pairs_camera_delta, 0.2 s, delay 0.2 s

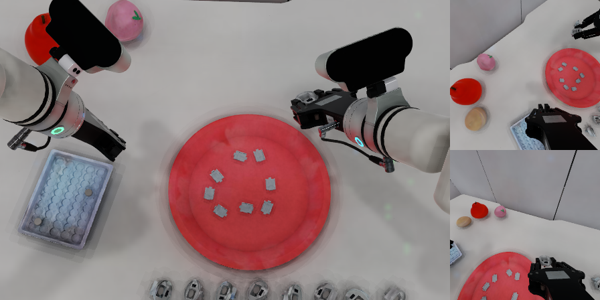R 120 -68 758, -30 -23 93, 90 -38 20, 31. L -151 -13 728, 20 19 96, 71 65 -28, 9. Camera 780, 0 -36 -93

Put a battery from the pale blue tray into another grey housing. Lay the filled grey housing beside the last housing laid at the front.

R: position x=-39 y=+14 z=-18 rotation rx=+5.2 ry=-6.5 rz=-5.4 grip=-13 | L: position x=+43 y=-12 z=-17 rotation rx=+1.3 ry=+6.0 rz=+10.5 grip=-9
